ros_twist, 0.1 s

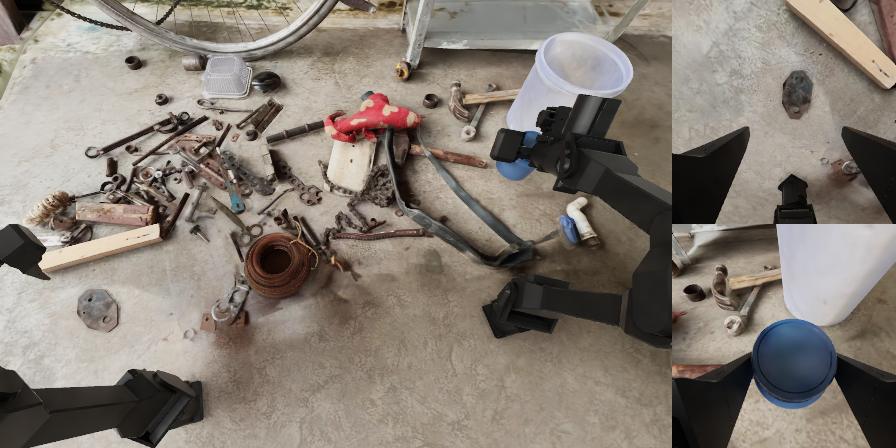R 311 -475 107, 65 -35 -67, -47 -88 1, 64. L 202 487 166, -2 -1 -100, 62 -79 0, 86. Camera -11 38 653, 41 -11 -91, -24 -97 0

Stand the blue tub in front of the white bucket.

right_twist: {linear: {x: -0.101, y: -0.085, z: -0.037}, angular: {x: 0.00, y: 0.00, z: -0.38}}
right_gripper: {position: 0.023}
left_twist: {linear: {x: 0.000, y: 0.000, z: 0.000}, angular: {x: 0.00, y: 0.00, z: 0.00}}
left_gripper: {position: 0.086}
